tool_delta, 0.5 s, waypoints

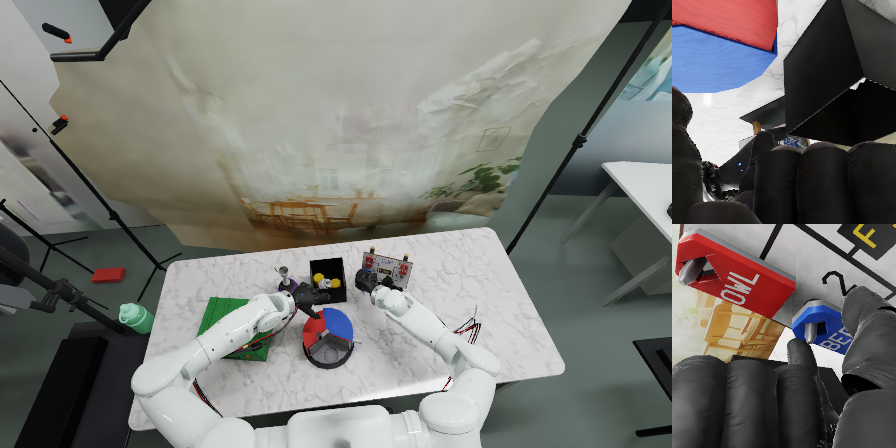R 95 1171 667, 22 59 78, 95 3 -30, 40, tips -2 -112 203, -1 -165 202, -9 -122 125, 3 -126 100, 12 -120 79. L -99 1105 484, 43 88 -19, 37 2 93, 62, tips -40 102 222, -32 175 205, -22 124 120, -8 125 110, 5 126 101. Camera 1296, -2 78 62, 100 3 0

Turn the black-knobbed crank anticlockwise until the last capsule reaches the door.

R500500500500500500504t501500500i500501500 L499483510501504505503t501501500i500500500
